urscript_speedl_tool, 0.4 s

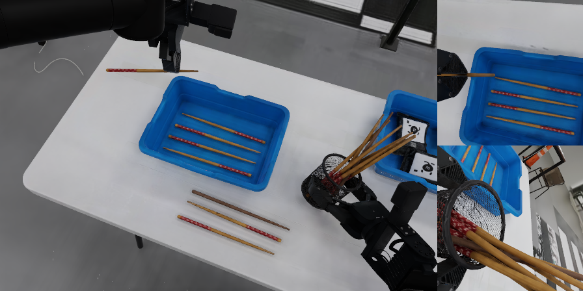R 240 741 309, -35 41 84, 91 36 20, 86. L -98 618 517, -3 99 12, -20 11 -97, 5. Camera 835, 0 89 46, 100 0 0

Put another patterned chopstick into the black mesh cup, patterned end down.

speedl(in_tool([0.000, 0.000, 0.000, 0.00, 0.00, 0.00]), a=5) # right
rq_move(148) # right
speedl(in_tool([0.253, 0.059, -0.106, -0.04, 0.39, -0.29]), a=5) # left
rq_move(255) # left
